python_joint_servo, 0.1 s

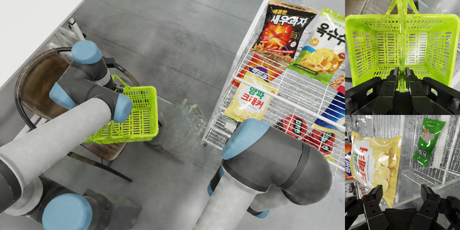R joints -182 -33 130 -241 -83 85, 574 -105 695, 81 9 -58, -58 -7 -81, 66. L joints -177 -89 128 -129 -90 -29, 402 404 844, 0 0 -100, 53 -85 0, 11. Camera 151 -5 1656, 34 18 -92, 47 -88 0
right.servo_j([-3.172, -0.580, 2.264, -4.198, -1.455, 1.488])
right.gripper.move(0.066)
left.servo_j([-3.088, -1.555, 2.241, -2.254, -1.573, -0.503])
left.gripper.move(0.011)

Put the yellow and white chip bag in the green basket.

right.servo_j([-3.144, -0.340, 2.119, -4.581, -1.525, 1.585])
right.gripper.move(0.054)
left.servo_j([-3.149, -1.569, 2.255, -2.254, -1.573, -0.518])
left.gripper.move(0.000)
